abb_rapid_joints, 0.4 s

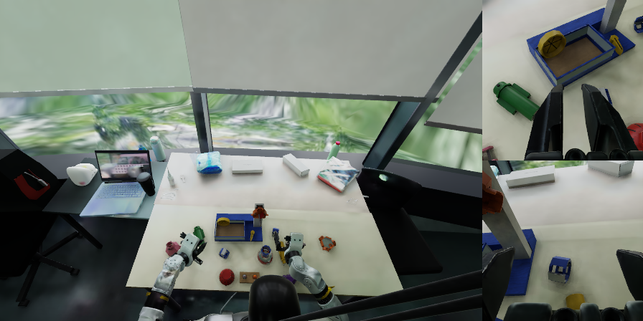R joints -27 -38 17 -30 69 37 -48, 356 -102 137, 94 12 -32, 8 -99 -14, 81. L joints 23 83 31 -18 -74 29 -24, 290 235 159, 75 -44 -49, -50 -87 0, 13. Camera -73 66 1016, 70 4 -71, 6 -100 0
T_ROB_R: MoveAbsJ [-27.2,-38.2,17.2,-30.5,69.2,37.3,-47.6], vmax, fine, tool0;
T_ROB_R: g_MoveTo 80.7;
T_ROB_L: MoveAbsJ [22.7,82.9,30.8,-17.6,-74.0,28.8,-24.2], vmax, fine, tool0;
T_ROB_L: g_MoveTo 12.5;

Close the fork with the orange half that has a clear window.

T_ROB_R: MoveAbsJ [-16.3,-51.1,6.5,-25.9,70.5,34.9,-28.1], vmax, fine, tool0;
T_ROB_R: g_MoveTo 81.4;
T_ROB_L: g_MoveTo 13.0;
